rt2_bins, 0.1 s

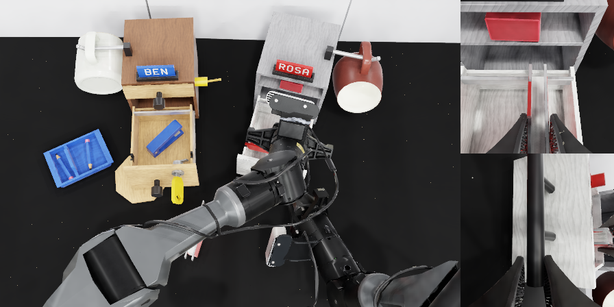R 302 -133 51, 86 30 -40, 46 -13 88, 13. L 413 -132 94, 69 -19 -70, -26 -97 1, 16. Camera 22 -14 884, 40 -1 -92, -2 -100 0

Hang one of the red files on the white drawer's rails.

0 128 128 128 128 128 128 255 128 128 127 128 128 128 255
